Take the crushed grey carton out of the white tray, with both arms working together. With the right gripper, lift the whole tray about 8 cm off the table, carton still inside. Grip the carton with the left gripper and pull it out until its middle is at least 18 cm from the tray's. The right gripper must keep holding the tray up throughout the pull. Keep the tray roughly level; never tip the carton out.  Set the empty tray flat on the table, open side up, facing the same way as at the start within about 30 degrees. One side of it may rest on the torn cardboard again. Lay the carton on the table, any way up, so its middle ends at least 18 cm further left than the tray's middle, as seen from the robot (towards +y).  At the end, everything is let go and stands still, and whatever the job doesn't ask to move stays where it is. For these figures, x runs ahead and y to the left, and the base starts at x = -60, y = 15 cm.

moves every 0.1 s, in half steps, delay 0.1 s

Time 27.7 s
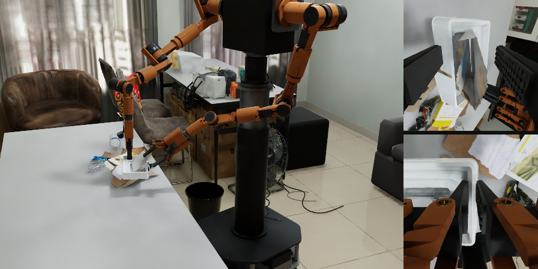C520 R419697707495599510484489598008e455599768 L442692683419559496443420480058e584626675 E500552

L480510500
L484508498
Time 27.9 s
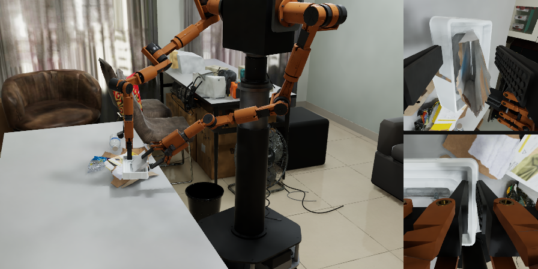C520 R419697707495599510484489598008e455599768 L440693683419559496443420480058e581625676 E500552

L486508499
L490504500500500500460
